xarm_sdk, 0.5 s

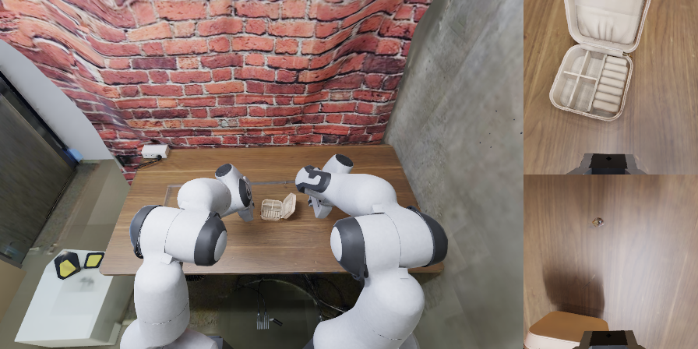R 531 -202 167, -1 30 -95, -100 -6 -1, 0. L 558 54 117, 3 -32 -95, -100 -6 -1, 0. Camera -73 -9 1140, 62 1 -79, -2 -100 -3
right.set_servo_cartesian([531.3, -202.3, 167.2, -179.4, 17.7, -86.2])
right.set_gripper_position(0)
left.set_servo_cartesian([557.7, 53.7, 116.5, -179.6, -18.7, -86.6])
left.set_gripper_position(0)

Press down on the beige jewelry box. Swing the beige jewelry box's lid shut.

right.set_servo_cartesian([558.6, -193.3, 142.8, -181.4, 19.6, -97.1])
left.set_servo_cartesian([586.3, 29.1, 84.0, -179.1, -21.5, -96.6])
